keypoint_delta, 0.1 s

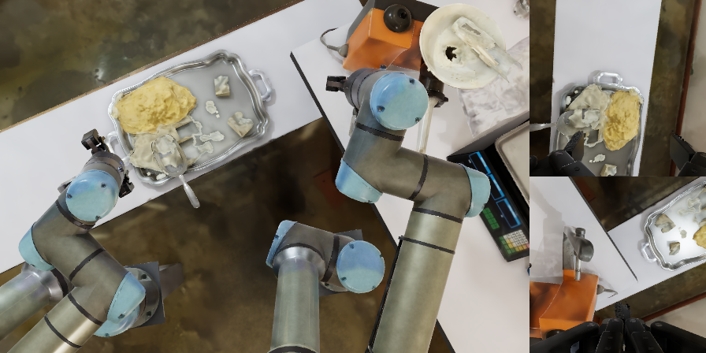R 244 855 325, 2 90 43, -100 -1 7, 1. L -265 1007 193, -15 90 40, -49 -42 76, 87. Camera 1414, 8 99 15, 100 -8 0

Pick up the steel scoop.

R449562510509505482519505487 L542575489539514482446483520
